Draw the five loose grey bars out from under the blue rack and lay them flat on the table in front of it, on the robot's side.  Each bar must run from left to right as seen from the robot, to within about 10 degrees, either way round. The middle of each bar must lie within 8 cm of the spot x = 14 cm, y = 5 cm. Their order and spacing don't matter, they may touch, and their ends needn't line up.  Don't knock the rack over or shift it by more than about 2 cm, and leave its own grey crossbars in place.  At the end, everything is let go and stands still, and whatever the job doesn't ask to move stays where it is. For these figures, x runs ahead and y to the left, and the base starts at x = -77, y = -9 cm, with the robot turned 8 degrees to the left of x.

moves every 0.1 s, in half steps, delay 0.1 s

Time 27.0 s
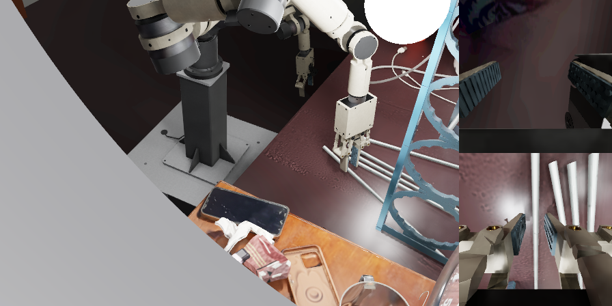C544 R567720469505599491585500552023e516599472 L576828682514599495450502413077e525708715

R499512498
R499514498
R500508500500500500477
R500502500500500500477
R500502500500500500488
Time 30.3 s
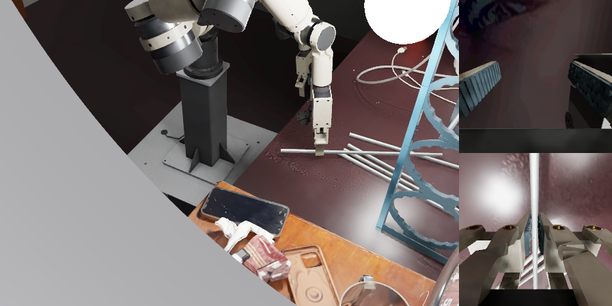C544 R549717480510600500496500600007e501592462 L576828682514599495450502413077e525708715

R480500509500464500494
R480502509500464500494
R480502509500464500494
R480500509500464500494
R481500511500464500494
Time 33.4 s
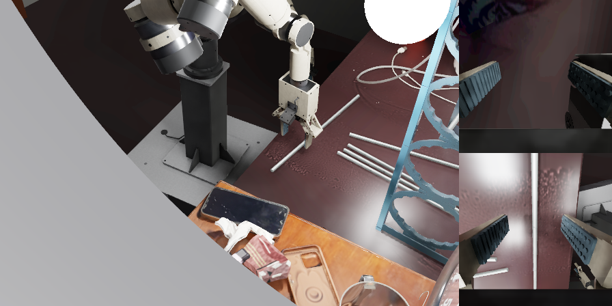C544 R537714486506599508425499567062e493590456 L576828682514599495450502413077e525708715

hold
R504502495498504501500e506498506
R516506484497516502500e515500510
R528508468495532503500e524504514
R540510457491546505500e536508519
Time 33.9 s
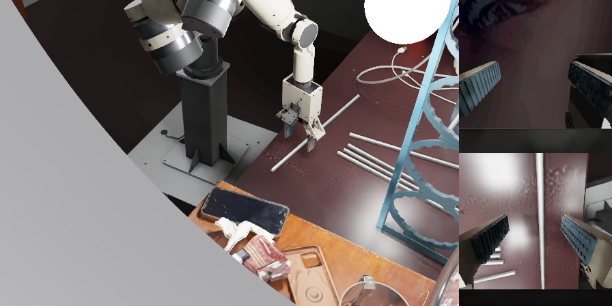C544 R539715483506600505432500574062e495591458 L576828682514599495450502413077e525708715

R553512452491558505500e546512525
R562510451492564502500e551516529
R568508457491570500500e553520532
R574506468492572498500e555522538
R577504478495572496500e553524541
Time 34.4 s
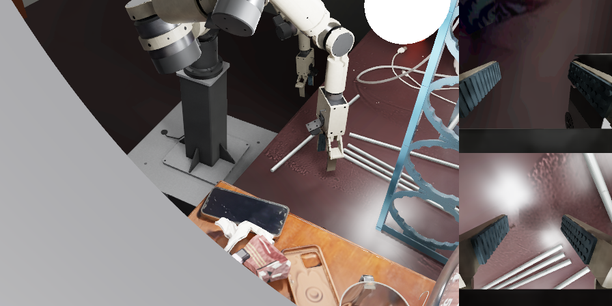C544 R555718470503600494488506599062e507595465 L576828681514599495450502413077e525708715

R577500491499570494500e550526541
R575498504500566491500e545526539
R570498514502560492500e538524539
R562498520505550493500e534522536
R554496523504540491500e526518529
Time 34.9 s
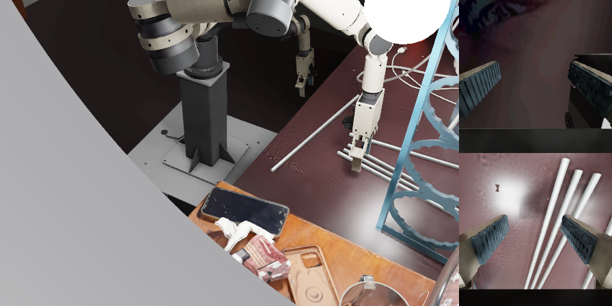C544 R576717470505600492551505586062e519601476 L576828681514599495450502413077e525708715

R540496519503530494500e516512521
R523498512503516496500e510508513
R507500505e503502505
hold
hold
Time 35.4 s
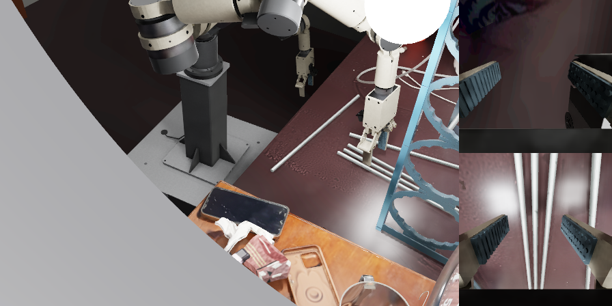C544 R583717473507599493566500575062e523604480 L576828682514599495450502413077e525708715

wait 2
R502512499
R503522501
R501524502
R500522500
R500512500
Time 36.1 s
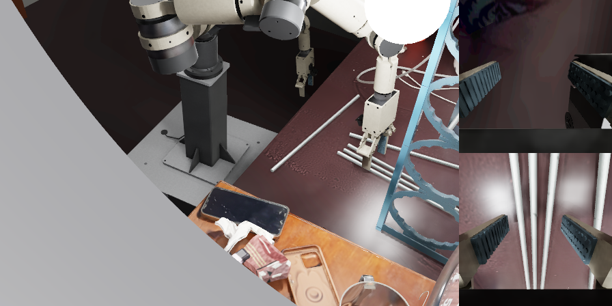C544 R583721474508599493566500575062e525606480 L576828682514599495450502413077e525708715

R500510500
R500514500
R500506500500500500482
R500500500500500500482
R500496500500500500481
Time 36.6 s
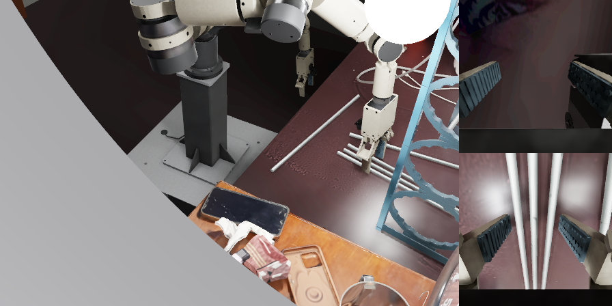C544 R583724474508599493566500575046e525608480 L576828682514599495450502413077e525708715

R500492500500500500492
R500496500500500500486
R500500500500500500489
R500500500500500500493
hold
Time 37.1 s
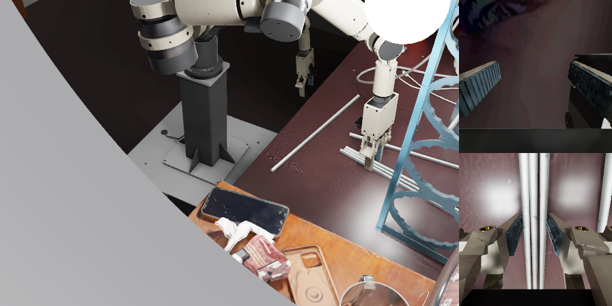C544 R583723474508599493567500575029e525607480 L576828682514599495450502413077e525708715

hold
hold
hold
hold
R500500500500500500471
R500500500500500500471
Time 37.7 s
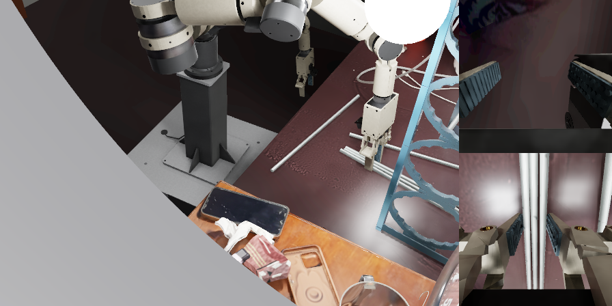C544 R583723474508599493567500575022e525607480 L576828682514599495450502413077e525708715

R500500500500500500480
R500500500500500500480
R500500500500500500480
R496490505
R492480507
R490476508
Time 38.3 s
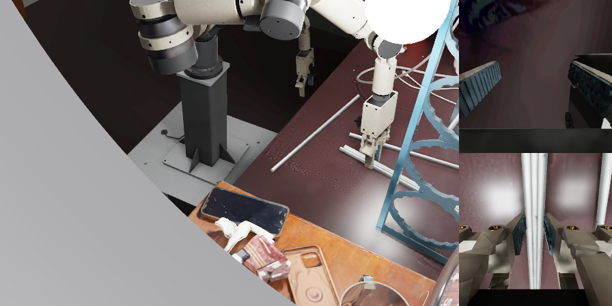C544 R583721474507599493566500575021e525606481 L576828682514599495450502413077e525708715

R491476509
R491476509
R496486505
hold
hold
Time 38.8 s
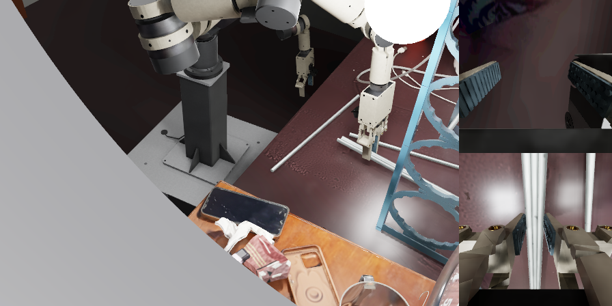C544 R581716476507599493566500575021e522602482 L576828682514599495450502413077e525708715

hold
R488500500
R477502497
R475500496
R474500498
R476500497
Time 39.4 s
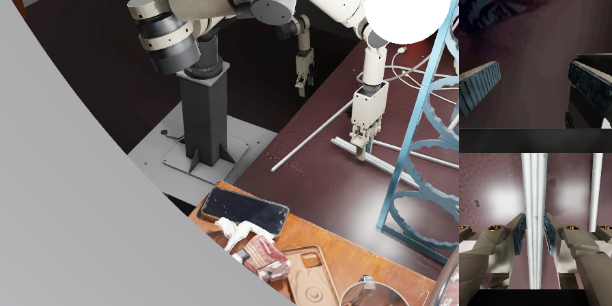C544 R576716476508599493566500575021e520599481 L576828682514599495450502413077e525708715

R476500497
R474500498500484500490
R474500498500468500490
R475502500500464500490
R475502500500464500490
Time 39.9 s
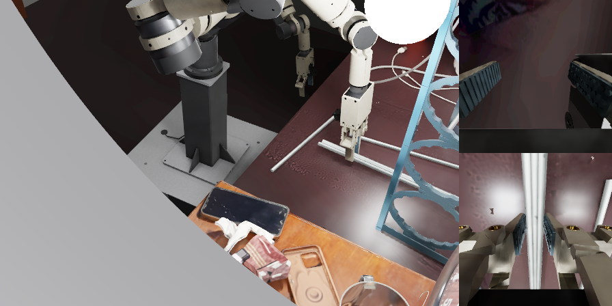C544 R569717475509599494553500585021e515595478 L576828682514599495450502413077e525708715

R475500500501466502490
R475500500501466502490
R476500502500464500490
R474500503500464500490
R473500501502464499490
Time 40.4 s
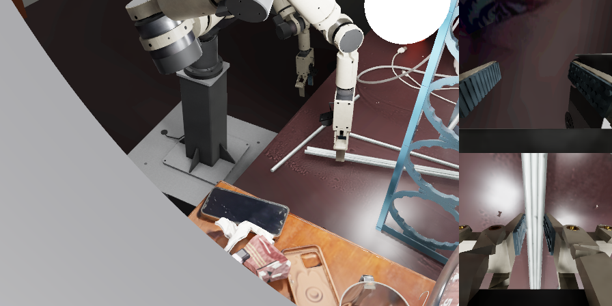C544 R562717476509600498517500599021e510593472 L576828682514599495450502413077e525708715

R475500500502464499490
R476502502500466500490
R475502505500466500490
R474500503500464500490
R474500503500464500490
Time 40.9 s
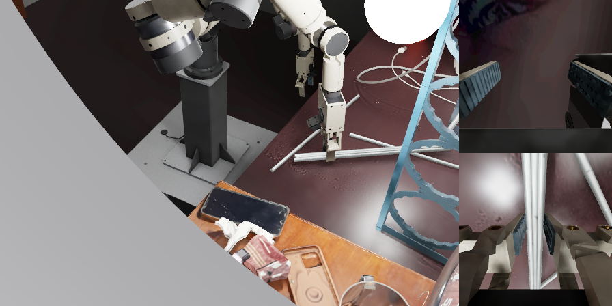C544 R555717476510600502481500598021e504592465 L576828682514599495450502413077e525708715

R474500503500464500490
R476500502500464500490
R475502505500466500490
R475502505500466500490
R475500505500464500490
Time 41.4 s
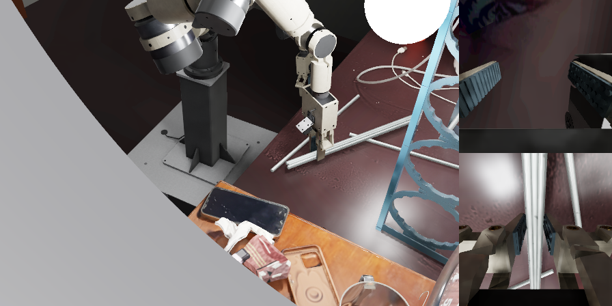C544 R548717477509600505451500587021e500592460 L576828682514599495450502413077e525708715

R475500505500464500490
R475500505500464500490
R475500505500466500490
R488500502500482500490
R498510501
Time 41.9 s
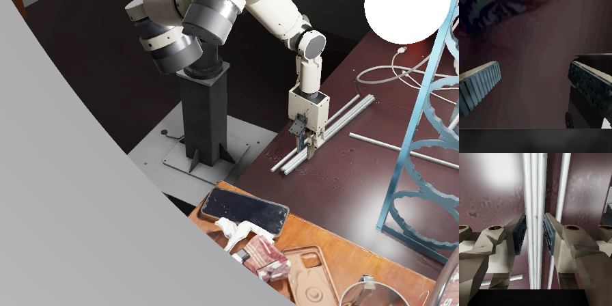C544 R542717479507600507425500567021e496593455 L576828682514599495450502413077e525708715

R500518500
R497516499
R497514499
R500514500
R500508500500500500514
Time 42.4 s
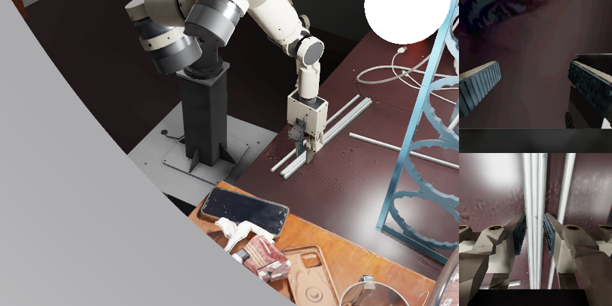C544 R542721478507600507425500567021e497594455 L576828682514599495450502413077e525708715

R500502500500500500510
R500500500500500500507
hold
hold
hold
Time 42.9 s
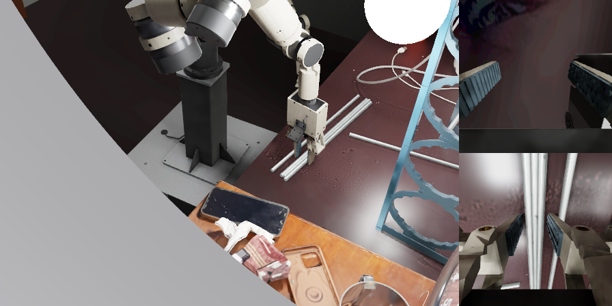C544 R542722478507600507425500566030e498594456 L576828682514599495450502413077e525708715

R500488500
R500476500
R500474500500500500494e485484506
R500472500500500500494e486484508
R502472499
R503486501
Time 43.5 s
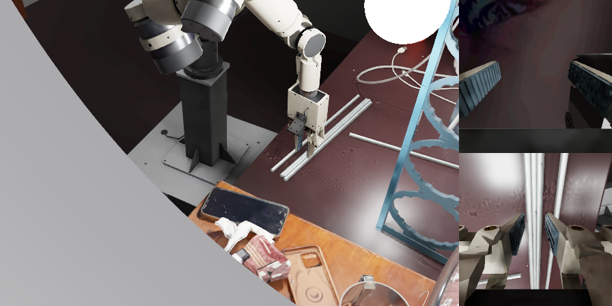C544 R541716478506600507425500566025e495592456 L576828682514599495450502413077e525708715

hold
hold
hold
R503500496500502500500e502502499
R511504487498512501500e512504505
R524508477496524505500e527506515
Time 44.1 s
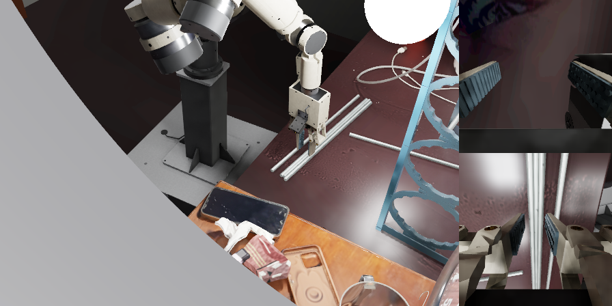C544 R542715478507600507427500568025e495591457 L576828682514599495450502413077e525708715

R536508471492532507500e540510523
R550510470490540506500e549512530
R558510472489546504500e556516538
R565508482489548501500e559518545
R573506491492552498500e561522551
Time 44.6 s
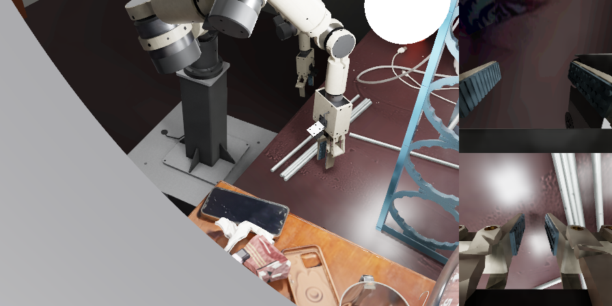C544 R555717470503600496458504591025e506595464 L576828681514599495450502413077e525708715

R577506503494554497500e558526555
R580504517495554496500e557532557
R581502535498552492500e551532558
R578500546502548492500e544532558
R572498556505544493500e539532556
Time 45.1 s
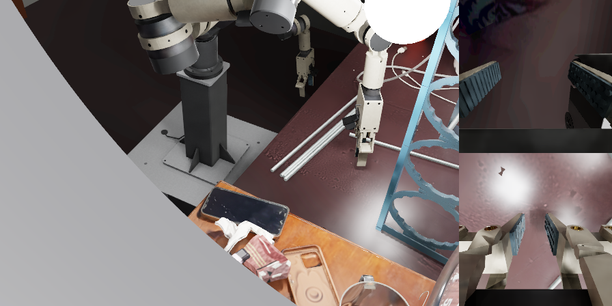C544 R579718475504600491515508599025e522603481 L576828681514599495450502413077e525708715

R564498561504538491500e532528553
R555498561507532492500e525524548
R544496553508526493500e519522538
R531498542504518495500e513516527
R516500525503510498500e507510517
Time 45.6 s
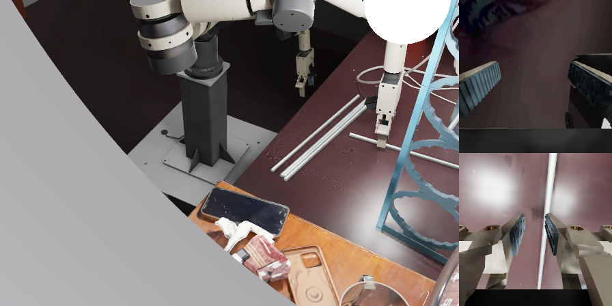C544 R592717489508599495542501591025e529609492 L576828681514599495450502413077e525708715

R506500510e503504505
hold
hold
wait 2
R500510500
R500520500
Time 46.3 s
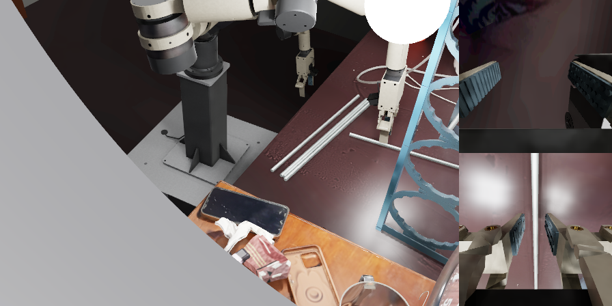C544 R594717492509600496545500589025e530610493 L576828681514599495450502413077e525708715

R500522500
R500518500
R500514500
R500514500
R500508500500500500475
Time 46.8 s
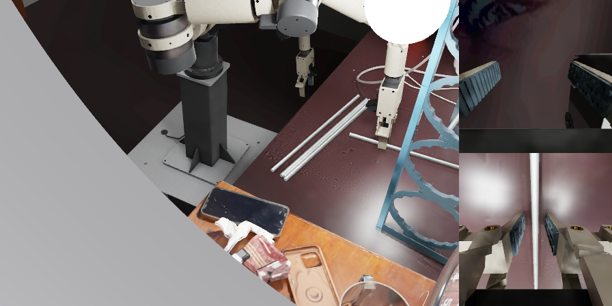C544 R594722491509600496545500589025e531613493 L576828681514599495450502413077e525708715

R500502500500500500475
R500500500500500500487
R500500500500498500494
R500500500500498500494
R500500500500500500494
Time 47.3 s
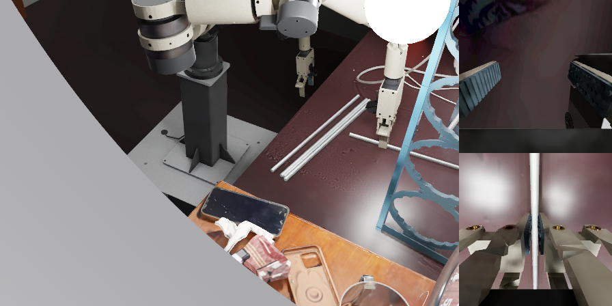C544 R594723491509600496544500590007e531613493 L576828681514599495450502413077e525708715

R495490503
R490480506
R490476506
R490474506
R489476504e488478491
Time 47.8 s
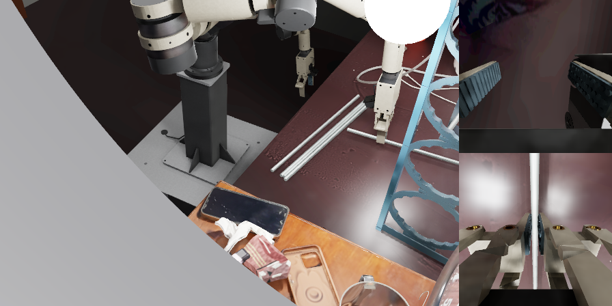C544 R591718493509600496544500590007e529609493 L576828681514599495450502413077e525708715

R494486501e494488490
hold
hold
hold
R491500496
R481500490
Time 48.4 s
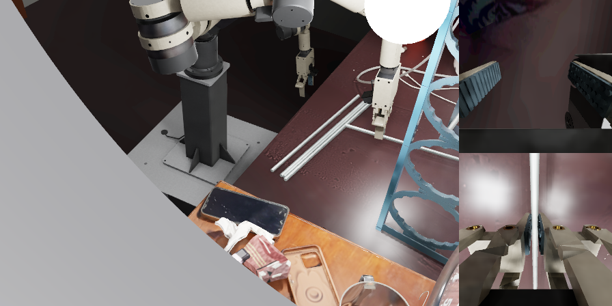C544 R590716493509600496544500590007e527606492 L576828681514599495450502413077e525708715

R477500488
R475500489
R475500489
R477500488
R477500488
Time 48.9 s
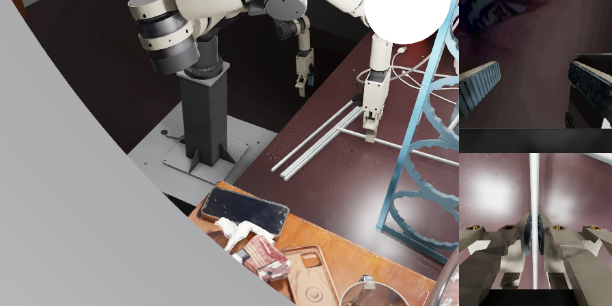C544 R584716490509600496544500590007e524602490 L576828682514599495450502413077e525708715

R477500488
R477500488
R475500489
R475500489
R477500488
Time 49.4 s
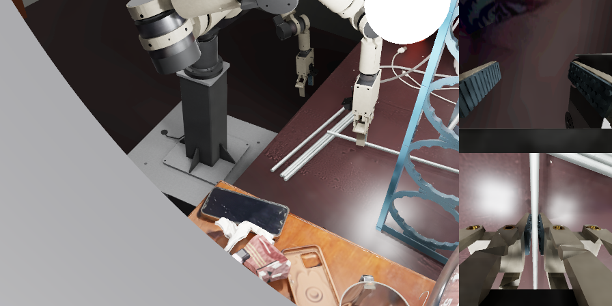C544 R577717487509600496544500590007e520598488 L576828682514599495450502413077e525708715

R477500488
R475500489
R475500489
R477502488
R477502488500484500494
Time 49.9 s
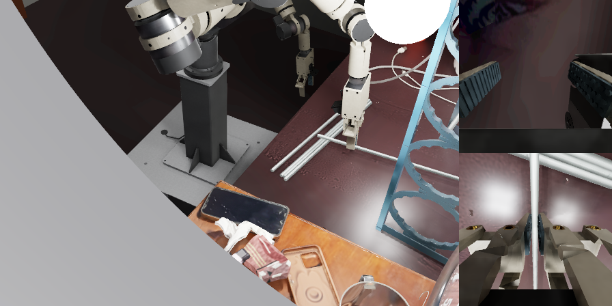C544 R571717484509600496544500590007e517594486 L576828682514599495450502413077e525708715

R475500489500466500494
R475500489500464500494
R476500490500464500494
R476500490500464500494
R477500488500464500494
